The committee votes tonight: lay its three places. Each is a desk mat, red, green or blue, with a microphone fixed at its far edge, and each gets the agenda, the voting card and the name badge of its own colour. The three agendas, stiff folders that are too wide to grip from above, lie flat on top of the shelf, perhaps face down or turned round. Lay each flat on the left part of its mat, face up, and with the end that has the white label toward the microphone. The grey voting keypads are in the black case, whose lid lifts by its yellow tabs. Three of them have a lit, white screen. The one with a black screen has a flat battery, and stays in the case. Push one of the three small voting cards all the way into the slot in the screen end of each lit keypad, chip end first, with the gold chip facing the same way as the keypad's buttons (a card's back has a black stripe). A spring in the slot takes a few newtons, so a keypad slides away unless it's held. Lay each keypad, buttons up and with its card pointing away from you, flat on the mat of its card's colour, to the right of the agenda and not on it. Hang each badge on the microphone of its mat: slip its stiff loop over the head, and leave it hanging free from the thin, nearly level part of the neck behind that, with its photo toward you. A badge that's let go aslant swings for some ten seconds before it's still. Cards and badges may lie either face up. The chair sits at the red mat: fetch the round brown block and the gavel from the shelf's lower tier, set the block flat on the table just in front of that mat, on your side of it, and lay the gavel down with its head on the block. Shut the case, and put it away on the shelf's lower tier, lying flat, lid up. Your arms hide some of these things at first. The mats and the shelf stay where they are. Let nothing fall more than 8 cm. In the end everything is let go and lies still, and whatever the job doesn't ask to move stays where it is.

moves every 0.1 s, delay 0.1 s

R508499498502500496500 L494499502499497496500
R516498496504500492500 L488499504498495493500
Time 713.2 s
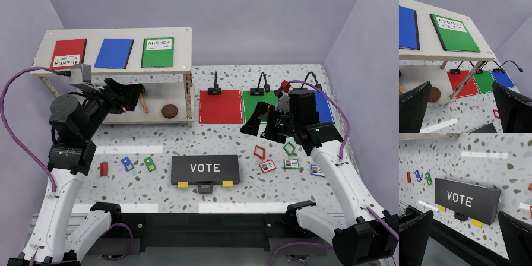C560 R537690358446564554580559511087 L447646373540498592581453464087

R530497492506500486500 L478498507496490487500
R540494488509500481500 L470498509495487483500
R533492490508499484500 L477497507497490486500
R535490489509499483500 L477497507497489485500
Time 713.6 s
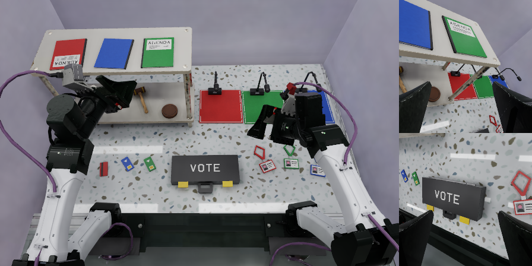C560 R546691355456568558587548511087 L440646375530499595578442475087

R537489489509498482500 L475496508498489484500
R534490491508499484500 L476495507499489486500
R537488489509499482500 L471495508499488485500
R539488487510499480500 L471494508500488484500
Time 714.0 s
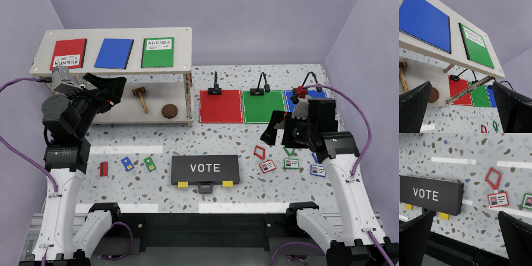C560 R556690352466570562593534511087 L434647377521500598571432485087

R533489489508498483500 L474493507501489486500
R537487488509499481500 L470495508501488485495
R538487487509499479500 L467496509501487483495
R537486488510499479500 L458497510501484481495
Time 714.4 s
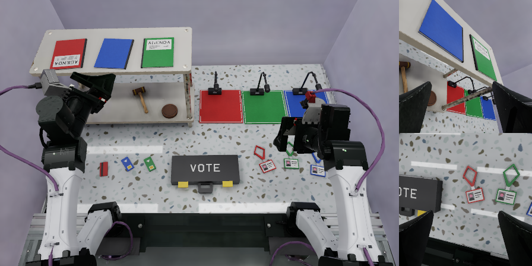C560 R567689348479571567598518512087 L426648378510501600562422494083

R534486488510499480500 L455498510501483480500
R521488493507497486500 L455498509501483479500
R511492497504497490500 L455498507501484480500
R504495500501497494500 L467496505502488485500
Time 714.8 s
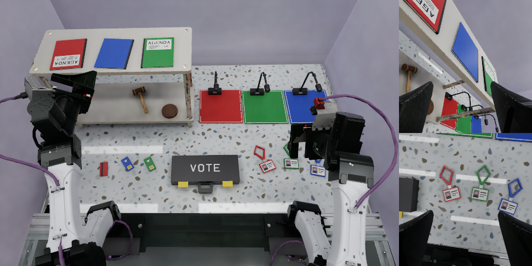C560 R575686345490567573599503511087 L413650381493504600546411507081

R501495501501498496500 L471496504503489487500
R500495501501498498500 L475496504503491489500
R500494502501498498500 L474496503503491490500
R500494502 L474496502503491492500
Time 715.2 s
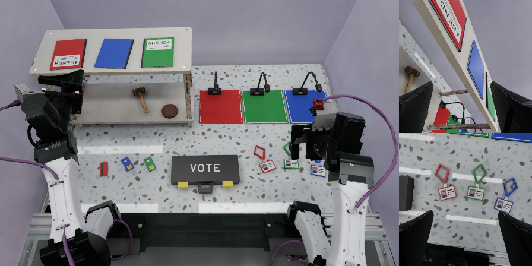C560 R576686344491568573599501512087 L404652383484508598533406513081

R500494502 L482495502503494494500
R499496501 L485494502503495496500
R499498500 L487494501503495497500
L486494502503495497500
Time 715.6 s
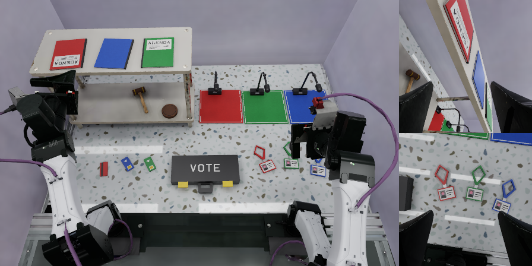C560 R576685345491568573599499513087 L400654383480510597526405515081

L486493501503495497500
L485494501503495497500
L485494501503495498500
L487493501503496499500
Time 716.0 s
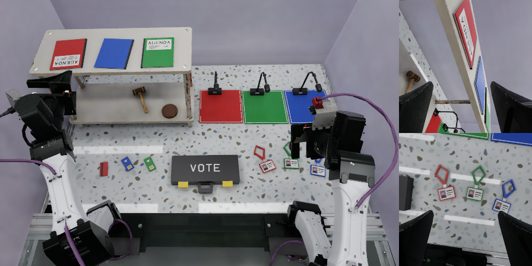C560 R576685345491568573599499513087 L397655383477512597521404517081

L491492501503497500500
L493491501503497500500
L495489500504498501500
L495489500504498501500
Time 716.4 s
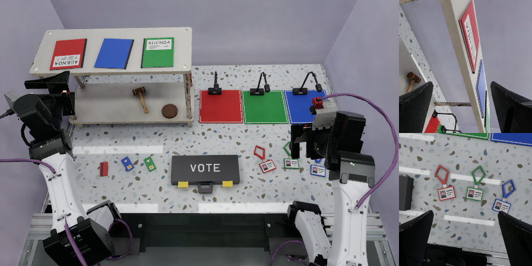C560 R576685345491567573599499513087 L396655384476513596519403517081

L495489500504498502500
L496490500503498502500
L496491500503499502500
L498493500
